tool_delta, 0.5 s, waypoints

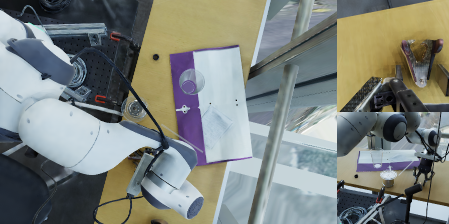R -116 853 -146, -57 78 27, 44 1 90, 46. Camera 867, 0 100 4, 100 0 0

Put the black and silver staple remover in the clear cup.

R505505504499498501501
